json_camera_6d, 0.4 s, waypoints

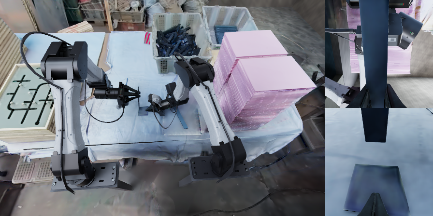R -83 12 865, -91 28 30, -10 -86 50, 0. L -121 -66 733, 99 3 14, -5 -85 52, 17. Camera 768, 4 -51 -86
{"right": {"position": [-0.083, 0.012, 0.865], "rotation": [-0.404, -0.429, -0.808, -0.096, -0.858, 0.504], "gripper": 0.000}, "left": {"position": [-0.121, -0.066, 0.733], "rotation": [-0.136, 0.522, 0.842, -0.046, -0.852, 0.521], "gripper": 0.017}}

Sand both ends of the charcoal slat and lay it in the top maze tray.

{"right": {"position": [-0.074, 0.021, 0.880], "rotation": [-0.469, -0.438, -0.767, -0.053, -0.853, 0.520], "gripper": 0.000}, "left": {"position": [-0.143, -0.078, 0.706], "rotation": [-0.249, 0.460, 0.852, -0.046, -0.885, 0.464], "gripper": 0.000}}
